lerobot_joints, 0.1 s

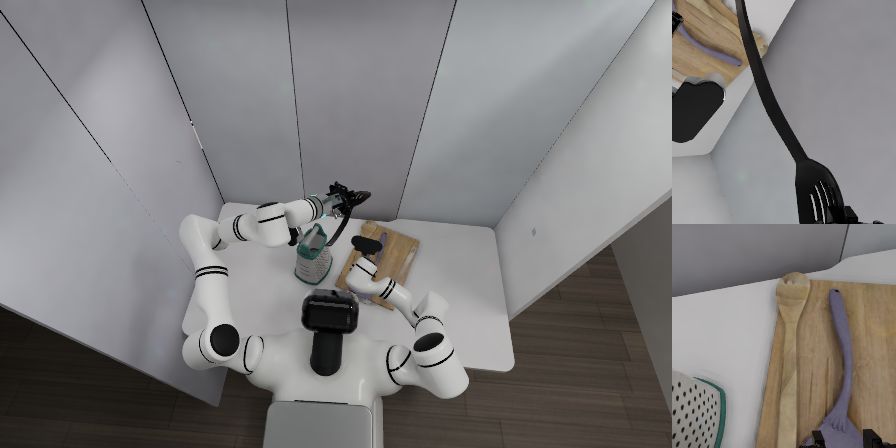R joints 46 117 -119 -92 -168 -96 251, 399 -106 122, 44 -7 -90, -21 -98 -2, 37. L joints -83 -74 96 106 119 90 -13, 437 -37 518, 68 -49 -54, 73 50 46, 4. Camera -186 -24 1324, 54 2 -84, 7 -100 2
{"right_j1.pos": 45.7, "right_j2.pos": 116.9, "right_j3.pos": -118.8, "right_j4.pos": -91.8, "right_j5.pos": -167.6, "right_j6.pos": -96.0, "right_j7.pos": 250.8, "right_grip.pos": 60, "left_j1.pos": -83.4, "left_j2.pos": -74.3, "left_j3.pos": 96.3, "left_j4.pos": 106.1, "left_j5.pos": 118.6, "left_j6.pos": 90.4, "left_j7.pos": -12.7, "left_grip.pos": 6}

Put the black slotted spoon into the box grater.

{"right_j1.pos": 50.1, "right_j2.pos": 114.8, "right_j3.pos": -121.8, "right_j4.pos": -87.4, "right_j5.pos": -162.2, "right_j6.pos": -93.9, "right_j7.pos": 257.0, "right_grip.pos": 62, "left_j1.pos": -81.2, "left_j2.pos": -73.7, "left_j3.pos": 96.3, "left_j4.pos": 109.0, "left_j5.pos": 119.3, "left_j6.pos": 90.2, "left_j7.pos": -12.0, "left_grip.pos": 0}
